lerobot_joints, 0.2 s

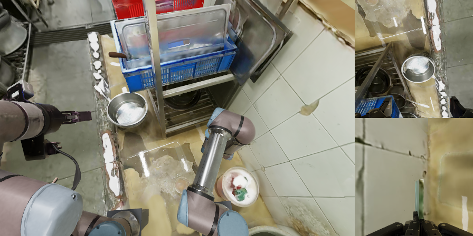R joints 64 -2 94 -214 -120 -49, 549 -498 189, 18 -65 -73, -18 71 -68, 1. L joints 73 -127 111 -102 -80 -16, 371 291 971, 49 2 -87, -3 100 1, 88. Camera 123 -8 1427, 44 -6 -89, -7 -100 3
{"right_j1.pos": 63.7, "right_j2.pos": -1.7, "right_j3.pos": 93.8, "right_j4.pos": -213.6, "right_j5.pos": -120.2, "right_j6.pos": -49.2, "right_grip.pos": 1, "left_j1.pos": 72.9, "left_j2.pos": -126.9, "left_j3.pos": 111.3, "left_j4.pos": -101.7, "left_j5.pos": -80.3, "left_j6.pos": -16.2, "left_grip.pos": 100}

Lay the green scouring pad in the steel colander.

{"right_j1.pos": 63.5, "right_j2.pos": -7.8, "right_j3.pos": 97.8, "right_j4.pos": -202.4, "right_j5.pos": -112.0, "right_j6.pos": -37.5, "right_grip.pos": 0, "left_j1.pos": 72.9, "left_j2.pos": -126.9, "left_j3.pos": 111.3, "left_j4.pos": -101.7, "left_j5.pos": -80.3, "left_j6.pos": -16.2, "left_grip.pos": 100}
